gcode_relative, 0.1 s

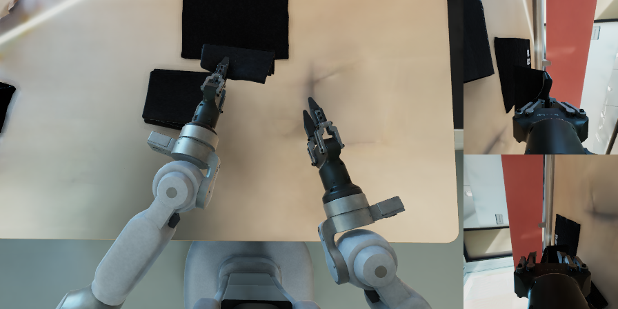R 470 -101 236, 94 25 -23, -23 0 -97, 49. L 586 68 200, 94 -25 -25, 25 -1 97, 11. Camera 305 35 826, 12 3 -99, 1 -100 -3

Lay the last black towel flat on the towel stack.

T1 G91 G1 X-0.1 Y-4.2 Z-0.1 A-0.2 B0.0 C-0.1 S50.3
T2 G91 G1 X3.1 Y8.0 Z-0.7 A0.3 B0.1 C0.3 S0.0
